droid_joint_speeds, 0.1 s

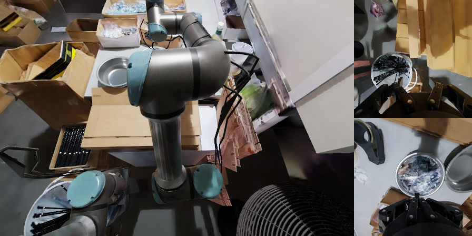R joints 94 -59 75 -128 -87 -8, 776 -20 189, 36 8 -93, -22 98 0, 0. L joints 184 -93 119 -114 -90 91, -163 636 134, 0 -2 -100, -4 100 -2, 80. Camera -8 -88 754, 43 -5 -90, -5 -100 3

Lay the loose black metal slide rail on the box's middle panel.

[0.00, 0.00, 0.00, 0.00, 0.00, 0.00, 1.00, -0.47, 0.11, 0.04, -0.09, 0.00, -0.45, 0.09]
